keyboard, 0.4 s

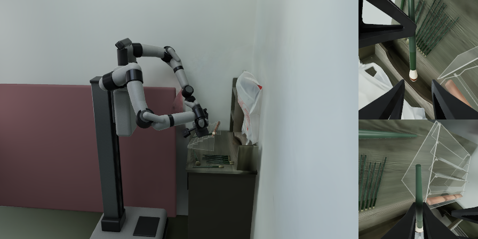R 133 723 1717, 14 76 63, -31 -57 76, 8. L 159 690 1781, 43 76 -49, -31 64 71, 32. Camera 865, 0 34 94, 100 0 0

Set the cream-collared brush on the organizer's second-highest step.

R> a2 r5 w12 i2 q1 x8 L> d1 f2 w2 q1 x1
